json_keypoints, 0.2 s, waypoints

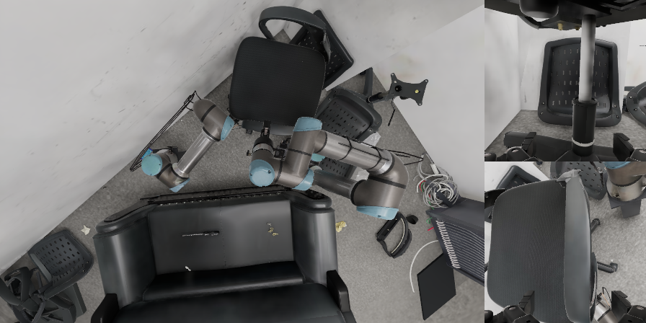R 115 -134 748, 42 -21 -88, -88 16 -46, 87. L 341 -125 252, 60 -78 -19, -79 -61 1, 87. Camera 87 3 1529, -11 -4 -99, -8 -100 5
{"right": {"points": [64.5, -109.0, 854.1, 161.9, -142.4, 772.6, 68.2, -125.5, 723.8]}, "left": {"points": [268.5, -31.8, 274.2, 298.2, -157.9, 252.3, 382.9, -92.3, 251.3]}}

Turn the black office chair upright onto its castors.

{"right": {"points": [61.2, -106.4, 864.2, 158.6, -140.1, 782.6, 64.2, -123.2, 733.8]}, "left": {"points": [265.0, -21.6, 280.4, 294.7, -147.7, 258.4, 379.4, -82.0, 257.6]}}
